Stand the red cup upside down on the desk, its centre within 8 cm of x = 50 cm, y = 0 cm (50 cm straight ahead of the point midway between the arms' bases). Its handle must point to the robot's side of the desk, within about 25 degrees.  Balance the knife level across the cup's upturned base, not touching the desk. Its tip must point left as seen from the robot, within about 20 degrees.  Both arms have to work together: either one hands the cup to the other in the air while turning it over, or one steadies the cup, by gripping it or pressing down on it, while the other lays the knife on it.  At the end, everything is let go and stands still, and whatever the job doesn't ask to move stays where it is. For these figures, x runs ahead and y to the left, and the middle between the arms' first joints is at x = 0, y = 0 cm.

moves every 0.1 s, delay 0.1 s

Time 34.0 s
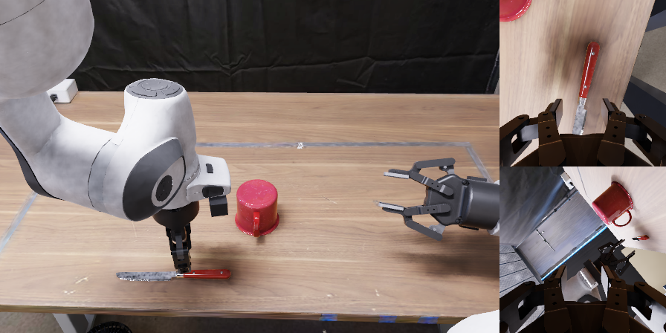C540 R555621377403500525484576438043e585515319 L468651365499600501517501401047e446499298

L501519501499514498500
L502513502500510498500
L501512502500508498500
L501510502500506498500
L501509502500505498500
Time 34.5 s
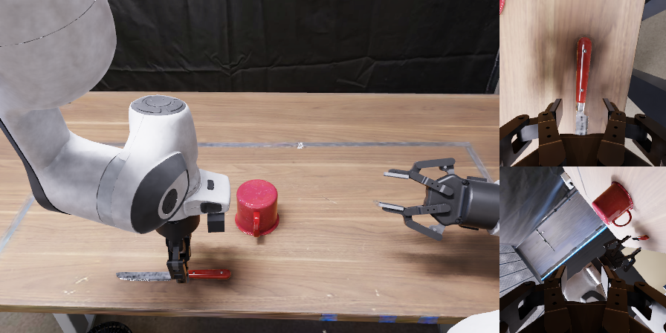C540 R555621377403500525484576438043e585515319 L468657365498600500505500400047e449502303

L501510502500504498500
L501508502501503498500
L501508501501503498500
L501507501501502498500
L501505501
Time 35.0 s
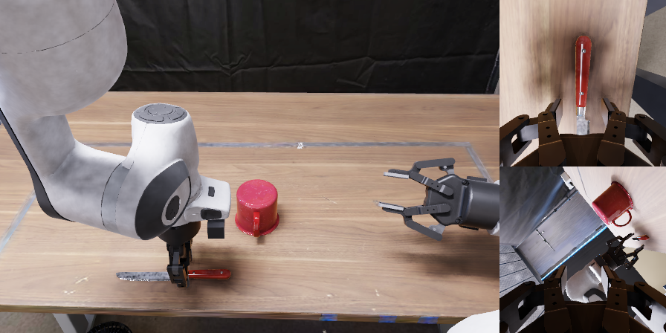C540 R555621377403500525484576438043e585515319 L468660365498600499503500400047e451503307

L501502501
L501500502500502498500
L501499502501502498500
L501499501501502498500
hold
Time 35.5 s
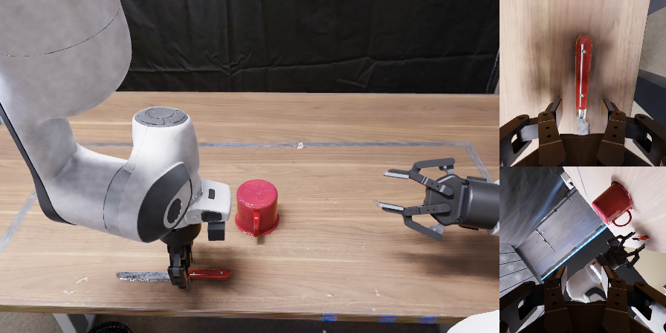C540 R555621377403500525484576438043e585515319 L468661365499600500503500400047e451504308

hold
hold
hold
L500500498
hold
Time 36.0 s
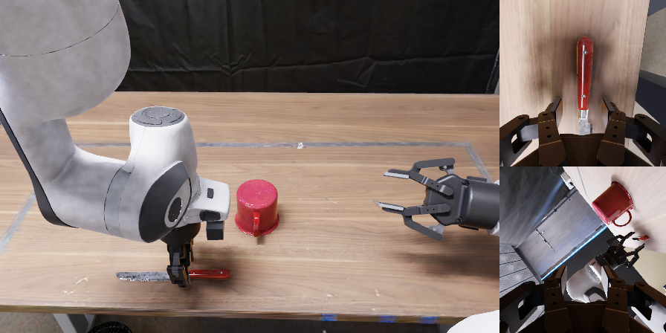C540 R555621377403500525484576438043e585515319 L469661365500600500501500400047e451504308

hold
hold
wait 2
L500499499500501500460
L500499498500502500460
L500499498500502500460
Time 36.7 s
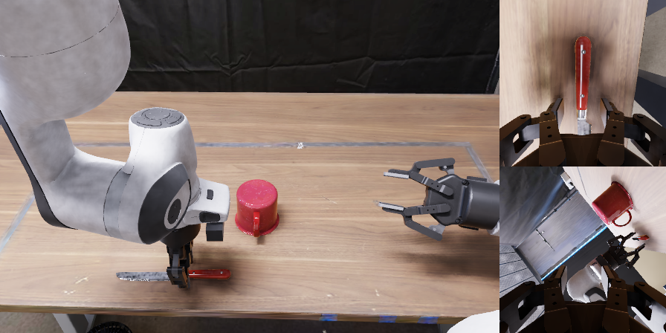C540 R555621377403500525484576438043e585515319 L468661365500600500501500400040e451504308

L500499499500501500465
L500499499500501500474
L500498500500501500483
L500498499500500500487
L500497499500500500487
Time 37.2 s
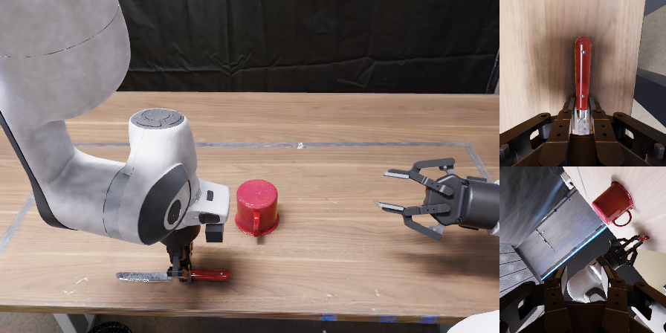C540 R555621377403500525484576438043e585515319 L468661365500600500499500400014e451504307

L501490500500500500487
L501484500
L510469508
L518457514
L530449526
L540445537
L545446543
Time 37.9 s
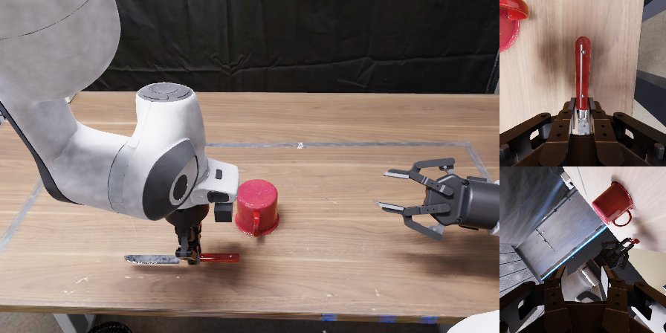C540 R555621377403500525484576438043e585515319 L474651370501600501498501400014e449501302

L548449546
L544462543498499502490
L539473539498499503490
L533484535497498503490
L532496535497497504490
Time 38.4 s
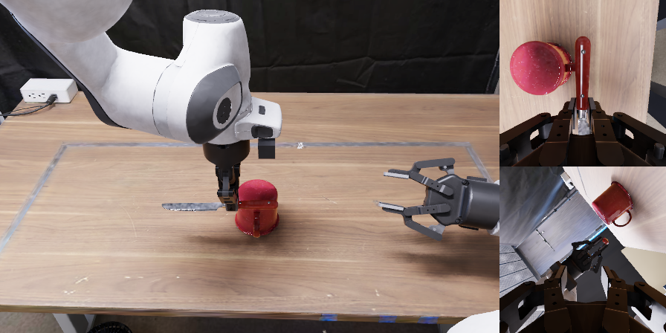C540 R555621377403500525484576438043e585515319 L491633384503600502496502400014e450500299

L533503536497497504490
L532506535497497504490
L524507528498498504490
L520509524498498504490
L516510521498497503490
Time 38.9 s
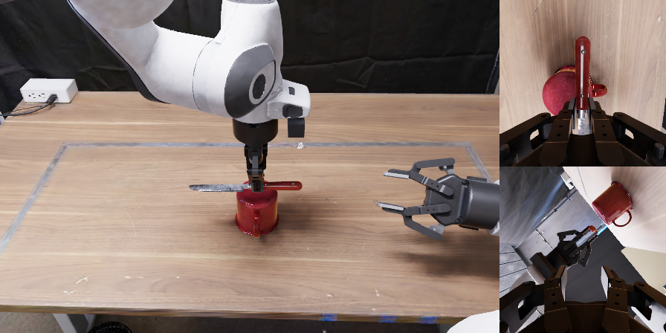C540 R555621377403500525484576438043e585515319 L502633394503600502496502400014e455504307

L514509519498497503490
L510507515498497503490
L507508511498497503490
L504509507498497503490
L502510505498497503490
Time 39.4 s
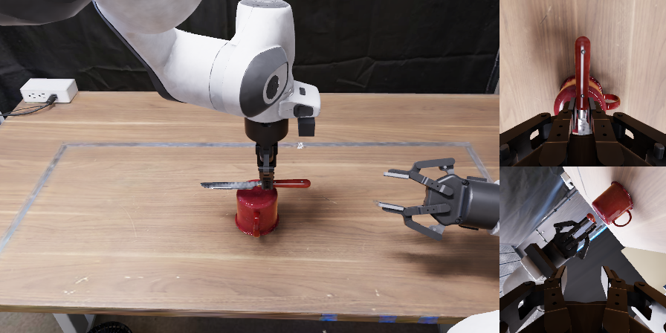C540 R555621377403500525484576438043e585515319 L506636399503600501496501400014e459508311

L501510504498497503490
L501508505499497503490
L501508505499497503490
L502508506500497502490
L502506506500497502490
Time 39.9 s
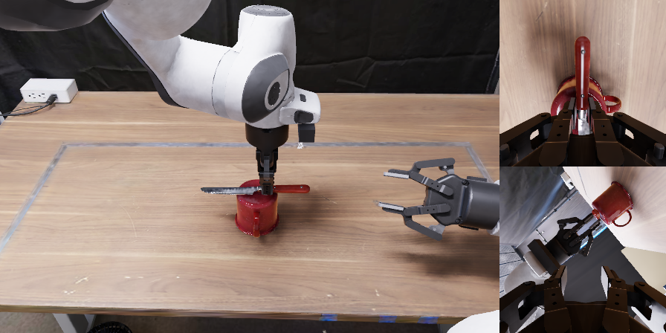C540 R555621377403500525484576438043e585515319 L506639398502600500496500400014e460509313

L502504506500497502490
L502503507500497502490
L503501507501497502490
L502501507501497502490
L502501506501497502490
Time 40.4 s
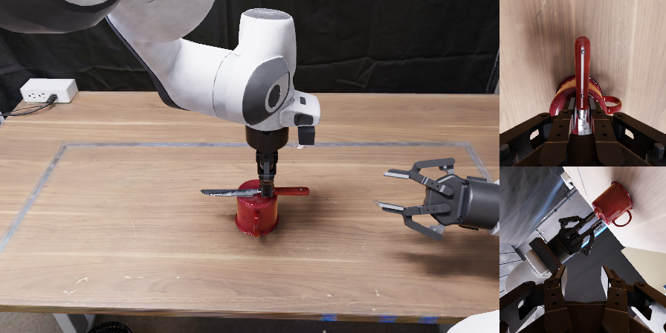C540 R555621377403500525484576438043e585515319 L506640398501600499496499400014e460510314

L501501506
L500501504
L499501503
L498500501
L497500500
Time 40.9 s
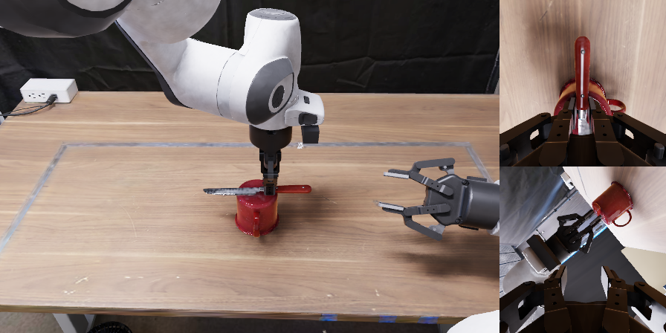C540 R555621377403500525484576438043e585515319 L507641400500600500498500400014e461511315

L497499499
L498499499
L499499498
L499499498
L500499498
L500498499
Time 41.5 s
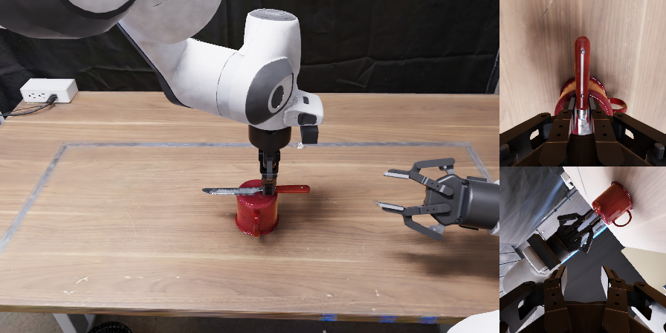C540 R555621377403500525484576438043e585515319 L507641400500600500499500400013e461511315

L500498499
hold
hold
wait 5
L499498499500500499525
L499498499500500499525
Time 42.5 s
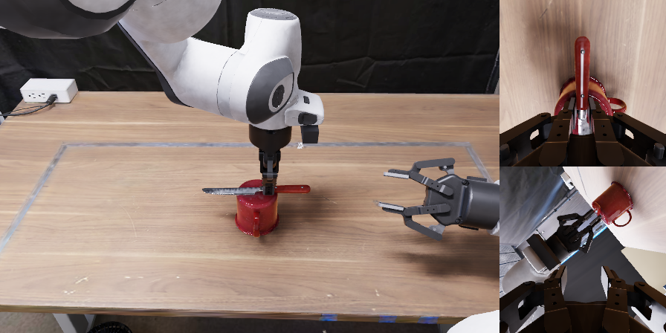C540 R555621377403500525484576438043e585515319 L507641400500600500499500400013e461511315

L499493499500500500525
L499489498499500500516
L499475498499500500508
L499462499
L500452500
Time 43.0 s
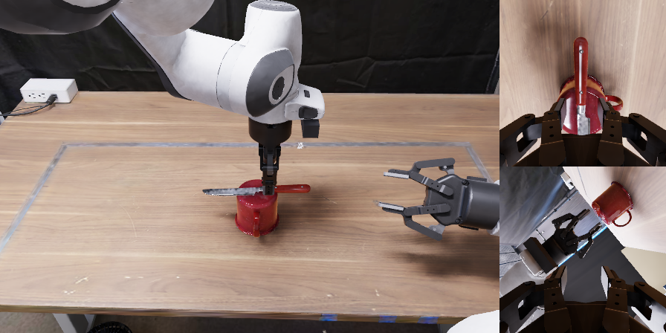C540 R555621377403500525484576438043e585515319 L507636400499600499499499400038e460509313

L499447501
L499457500
L498469500
L498486500
L499497500
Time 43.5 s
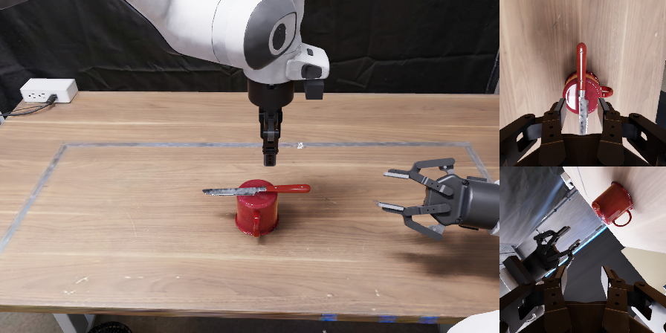C540 R555621377403500525484576438043e585515319 L507619400500600500499500400038e456504306

L499504501
L500505501
L500505501
L500505501
L500505501
L500505501
L500504502
L501503502
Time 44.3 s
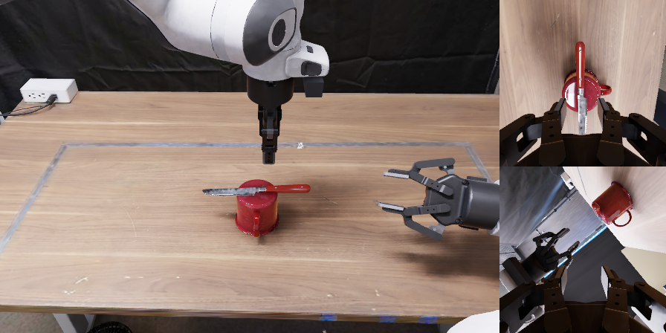C540 R555621377403500525484576438043e585515319 L507619399500600499498499400038e455504306

L501501502
L501500503
L501499503
L501499503
L502499502
L502500502
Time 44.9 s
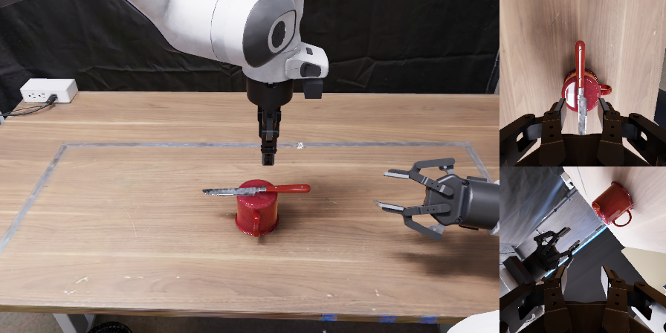C540 R555621377403500525484576438043e585515319 L506619400499600499498499400038e455504306

hold
hold
hold
hold
hold
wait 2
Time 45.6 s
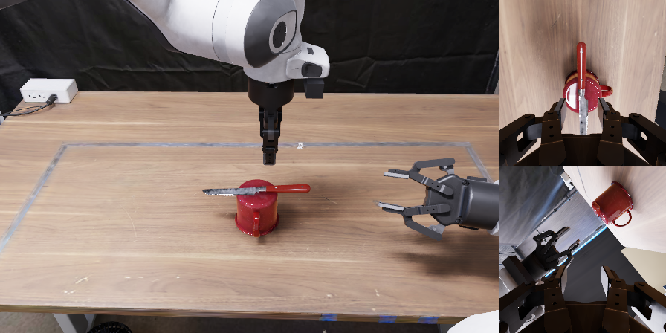C540 R555621377403500525484576438043e585515319 L507619400500600499499499400038e456504306

hold
hold
hold
hold
hold
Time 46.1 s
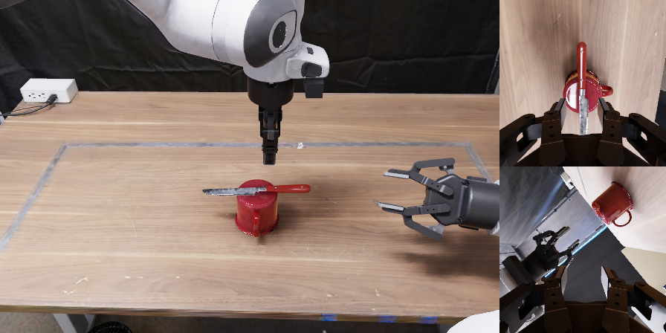C540 R555621377403500525484576438043e585515319 L507619400500600500499500400038e456504306

hold
hold
hold
hold
hold
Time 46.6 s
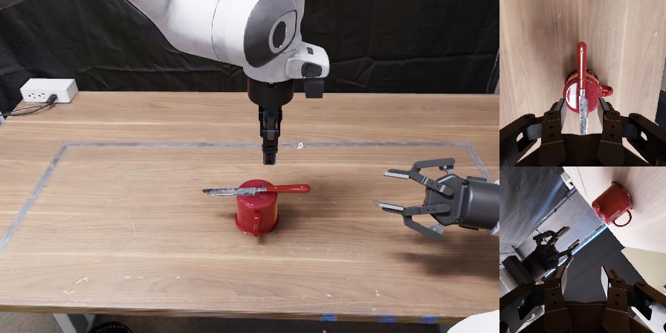C540 R555621377403500525484576438043e585515319 L507619400500600500499500400038e456504306

done
